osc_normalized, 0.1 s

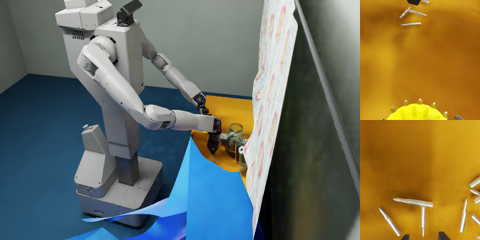R 611 -6 38, 0 1 -100, 9 -100 -1, 18. L 521 163 75, 40 -77 -51, -89 -46 0, 45. Base. Camera 885 -1493 1303, -26 78 -56, 95 31 0

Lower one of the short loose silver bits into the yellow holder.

[-0.005, 0.000, -0.014, 0.000, 0.000, 0.000, 0.60, 0.000, 0.000, 0.000, 0.000, 0.000, 0.000, 0.22, 0.000, 0.000, 0.000]
